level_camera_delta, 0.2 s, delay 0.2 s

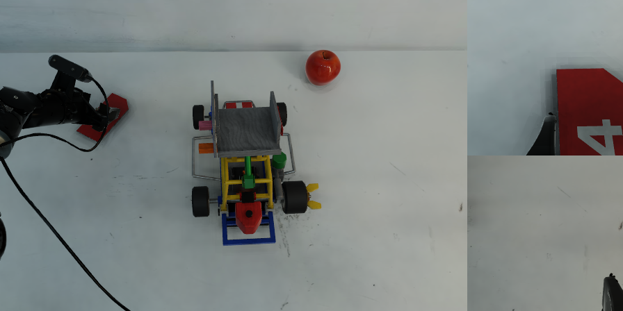R 345 471 137, 0 66 75, 100 0 0, 14. L -284 632 521, 35 70 63, 87 2 -49, 74. Camera 684, 0 85 53, 100 0 0

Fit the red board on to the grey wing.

R500502501499500500499 L505513511499499500501
